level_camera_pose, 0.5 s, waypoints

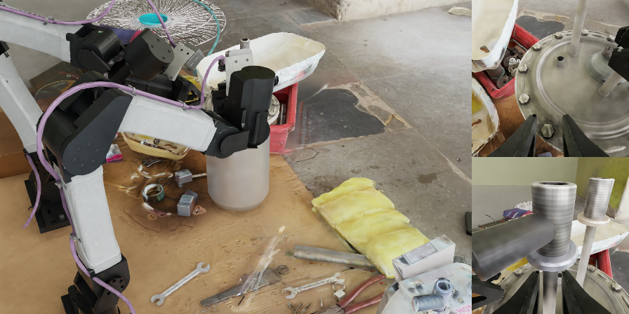R -11 560 1036, -20 6 98, 98 -5 21, 17. L -82 596 1053, 68 51 53, 62 0 -79, 20. Camera 859, 0 58 82, 100 0 0
R497640509480506598598495521017 L480649513568551553562500421020

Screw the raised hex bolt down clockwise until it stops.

R498648509482511598598503518000 L479652513567554551560502420019
